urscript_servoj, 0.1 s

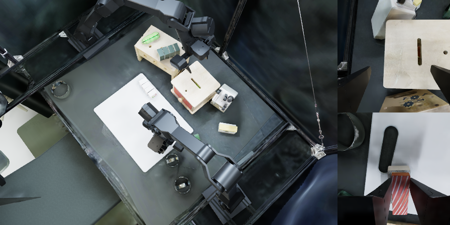R joints 11 109 76 -56 3 -98, -20 -124 54, 5 2 -100, -23 97 0, 20. L joints 26 126 121 -57 12 27, 247 -5 166, 5 -50 -86, -100 -3 -4, 85. Camera -137 -273 1061, 18 20 -96, 76 -65 0
servoj([0.1930, 1.9051, 1.3281, -0.9849, 0.0511, -1.7188]) # right
rq_move(195) # right
servoj([0.4580, 2.2019, 2.1114, -0.9965, 0.2147, 0.4724]) # left
rq_move(2) # left

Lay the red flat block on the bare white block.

servoj([0.1929, 1.9157, 1.3128, -0.9565, 0.0519, -1.7204]) # right
rq_move(217) # right
rq_move(1) # left
